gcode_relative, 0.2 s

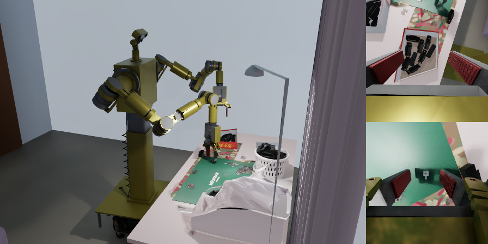R 527 -217 32, 0 0 -100, -77 64 0, 58. L 521 125 165, 11 -48 -87, -98 -22 0, 83. Base. Camera 787 -1915 872, -23 91 -34, 97 25 0

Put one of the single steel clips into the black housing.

T1 G91 G1 X-0.2 Y0.5 Z-2.2 A0.0 B0.0 C0.0 S17.6
